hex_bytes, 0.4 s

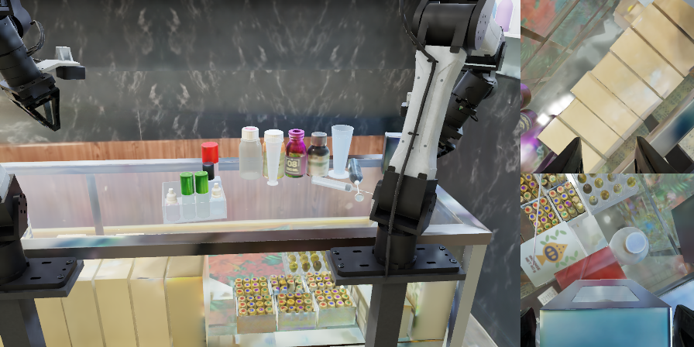R 364 315 865, -39 91 16, 38 0 92, 81. L -400 214 765, 21 94 26, 73 3 -69, 33. Camera 409, 0 39 92, 100 0 0

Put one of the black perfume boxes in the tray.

8008008008008008002AE7797577D482081F7B0ACC
